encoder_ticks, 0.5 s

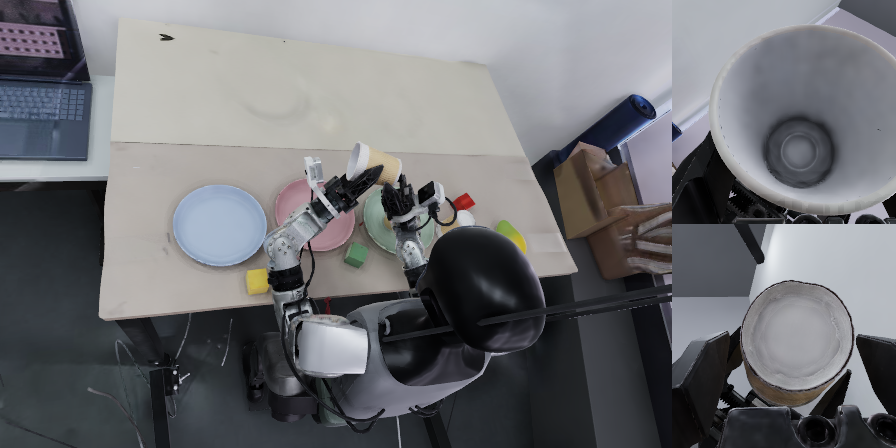R joints -27 -5 10 1 57 -11 52, 294 -14 260, 29 57 77, 95 -24 -18, 70. L joints -30 0 19 -15 -89 59 -14, 303 11 265, 43 -71 56, -68 16 72, 63. Camera -80 304 806, 42 -32 -85, -14 -95 29
1737,1995,2161,2060,2701,1922,2639,70,1707,2044,2267,1879,1036,2721,1894,63

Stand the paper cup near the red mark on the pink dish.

1872,1836,2093,2013,2759,1979,2712,70,1648,2213,2265,1993,1118,2772,1727,61
